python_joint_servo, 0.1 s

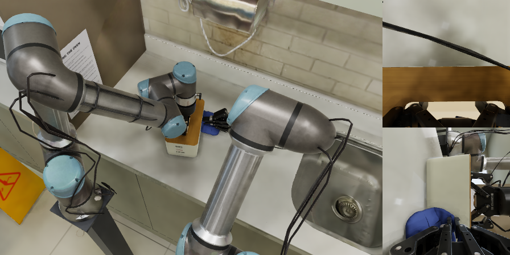R joints 88 -47 97 -70 -23 -70, 492 58 62, -34 93 -14, -5 13 99, 9. L joints 50 -81 124 -134 -90 31, 431 118 56, 0 1 -100, 95 32 0, 88. Camera -213 -248 1125, 50 27 -82, 47 -88 0
right.servo_j([1.541, -0.829, 1.688, -1.223, -0.409, -1.230])
right.gripper.move(0.009)
left.servo_j([0.874, -1.412, 2.173, -2.332, -1.569, 0.549])
left.gripper.move(0.088)

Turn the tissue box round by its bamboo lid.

right.servo_j([1.566, -0.767, 1.556, -1.176, -0.383, -1.208])
right.gripper.move(0.000)
